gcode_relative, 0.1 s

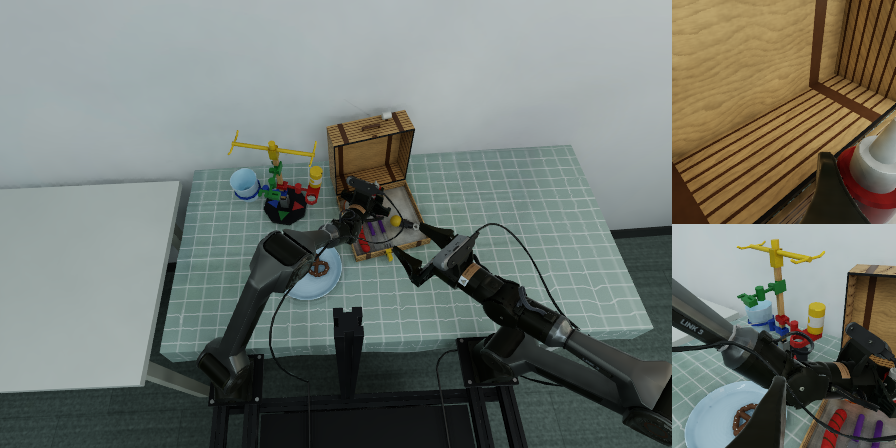R 205 -115 261, 76 64 -13, 63 -77 -8, 77. L 477 -85 57, 80 -48 -34, -52 -86 0, 34. Camera -155 49 981, 50 -1 -87, -7 -100 -2

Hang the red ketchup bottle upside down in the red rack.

T1 G91 G1 X0.0 Y0.0 Z0.0 A0.0 B0.0 C0.0 S77.5
T2 G91 G1 X-1.2 Y0.9 Z12.1 A-0.1 B0.3 C0.1 S0.0
